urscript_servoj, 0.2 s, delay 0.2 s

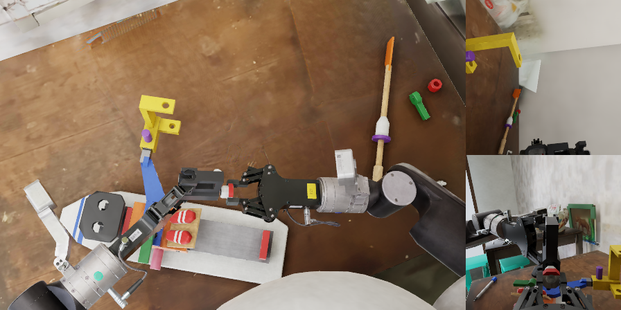R joints -29 38 -5 -117 40 -13 44, 296 -70 221, 43 89 15, 90 -42 -10, 21. L joints 8 28 9 -124 -128 47 26, 325 4 250, 34 -93 -13, -4 -15 99, 59. Camera 154 5 979, 25 -12 -96, -44 -90 0
servoj([-0.5105, 0.6656, -0.0937, -2.0453, 0.6914, -0.2318, 0.7654]) # right
rq_move(176) # right
servoj([0.1416, 0.4816, 0.1653, -2.1704, -2.2291, 0.8271, 0.4622]) # left
rq_move(40) # left

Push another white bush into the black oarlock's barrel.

servoj([-0.5200, 0.6702, -0.0846, -2.0579, 0.6878, -0.2223, 0.7523]) # right
rq_move(255) # right
servoj([0.1389, 0.4784, 0.1675, -2.1704, -2.2263, 0.8270, 0.4603]) # left
rq_move(191) # left
